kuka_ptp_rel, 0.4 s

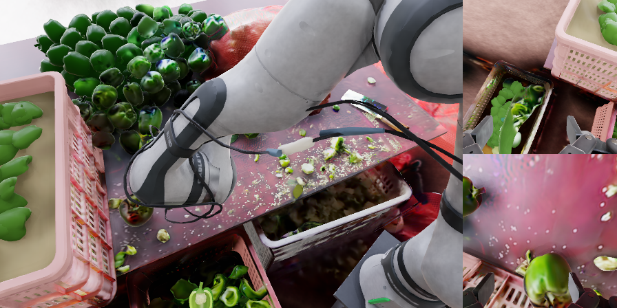R joints -4 29 35 -131 53 189 68, 563 -121 444, 39 33 -86, -92 23 -32, 89. L joints 9 -64 4 -164 -1 128 12, 347 447 754, 48 1 -88, -1 -100 -2, 89. Camera 155 -11 1138, 41 -40 -82, -69 -73 1

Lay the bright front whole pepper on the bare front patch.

R: PTP_REL {A1 22.11, A2 0.14, A3 -27.63, A4 3.85, A5 -14.30, A6 -10.81, A7 30.77}
